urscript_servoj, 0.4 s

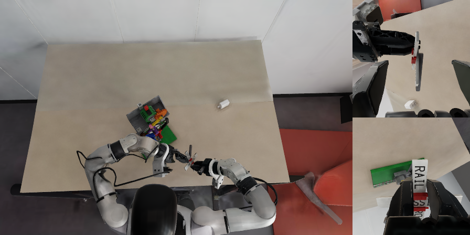R joints -61 -98 66 -26 -89 -32 -35, 218 -114 118, 17 73 -67, -76 53 38, 14. L joints -91 48 -71 -3 -4 -39 -50, 222 -56 175, -15 -67 -73, 12 72 -68, 70. Camera 26 -43 1092, 38 1 -92, 4 -100 1
servoj([-1.0730, -1.7102, 1.1561, -0.4563, -1.5584, -0.5638, -0.6148]) # right
rq_move(210) # right
servoj([-1.5915, 0.8330, -1.2407, -0.0456, -0.0669, -0.6816, -0.8774]) # left
rq_move(34) # left

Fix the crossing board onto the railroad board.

servoj([-1.0805, -1.7101, 1.1517, -0.4579, -1.5454, -0.5751, -0.6120]) # right
rq_move(255) # right
servoj([-1.4857, 1.0969, -1.1916, -0.1716, -0.2916, -0.6818, -0.8154]) # left
rq_move(4) # left
